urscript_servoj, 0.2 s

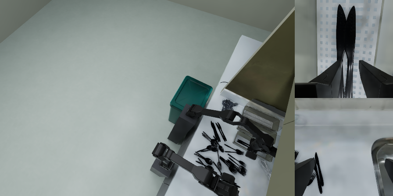R joints -1 70 75 -44 0 0, 353 -229 282, 78 -1 -63, -1 -100 0, 85. L joints -6 136 118 -66 -10 -8, 485 200 36, 12 17 -98, 5 -99 -16, 21. Camera -63 -363 1263, -23 37 -90, 85 52 0
servoj([-0.0105, 1.2156, 1.3006, -0.7671, 0.0027, -0.0061]) # right
rq_move(2) # right
servoj([-0.1120, 2.3664, 2.0577, -1.1538, -0.1796, -0.1420]) # left
rq_move(192) # left

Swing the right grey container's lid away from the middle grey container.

servoj([-0.1131, 2.3664, 2.0569, -1.1538, -0.1816, -0.1420]) # left
rq_move(189) # left
